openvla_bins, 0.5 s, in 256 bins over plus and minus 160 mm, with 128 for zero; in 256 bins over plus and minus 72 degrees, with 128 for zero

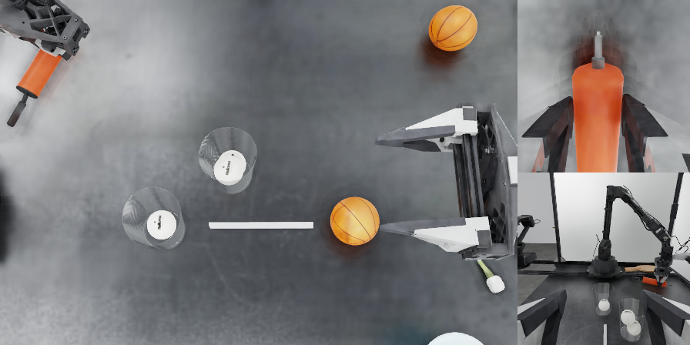R 130 10 568, -100 1 1, -1 -96 27, 79. L -307 -187 862, 2 27 96, 91 39 -13, 33. Camera 793, -1 -28 -96

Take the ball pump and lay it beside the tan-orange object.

128 128 128 128 128 128 255 128 128 128 128 128 128 0
